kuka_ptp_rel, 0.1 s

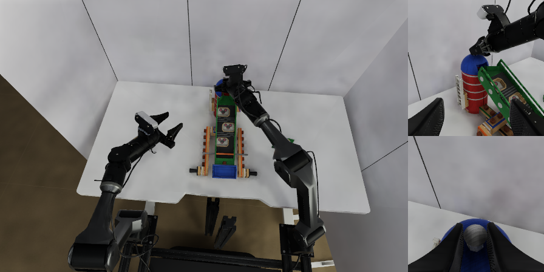R joints 35 124 -123 -31 36 35, 548 -1 240, 84 25 -48, 28 -96 -1, 20. L joints 2 53 -40 -87 38 95, 294 184 299, 79 -59 -16, -60 -80 0, 59. Camera -149 49 993, 49 3 -87, 7 -100 1

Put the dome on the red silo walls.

R: PTP_REL {A1 -0.02, A2 -0.03, A3 0.24, A4 -0.10, A5 -0.04, A6 0.03}
R: GRIP(42.8)
L: GRIP(60.1)
